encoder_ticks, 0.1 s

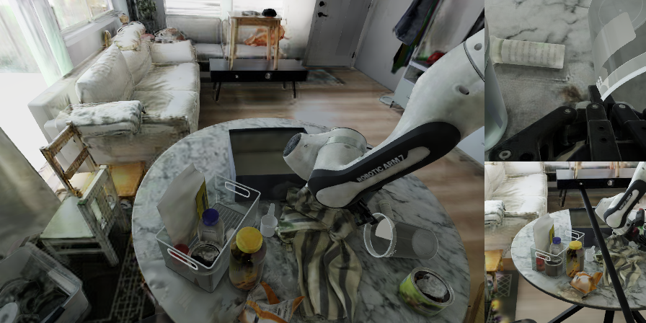R joints -6 35 4 -109 -34 100 -22, 433 -147 55, -61 -50 -61, -65 76 2, 5. Camera 370 431 585, 58 -53 -62, -65 -76 5
1978,2449,2098,803,1659,3186,1793,5

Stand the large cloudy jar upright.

1928,2322,2118,708,1692,3269,1742,0
